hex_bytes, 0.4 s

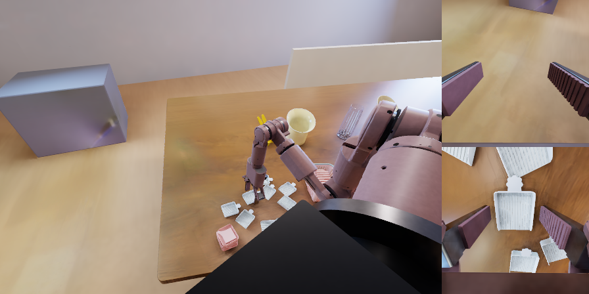R 127 736 529, 0 100 1, 40 1 -92, 66. L -697 720 149, -44 67 60, 81 1 58, 81. Base. Head -37 41. Camera 753, 0 66 75, 100 0 0

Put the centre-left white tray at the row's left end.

81583883E7C181980768F800800800800800800007800800800800800
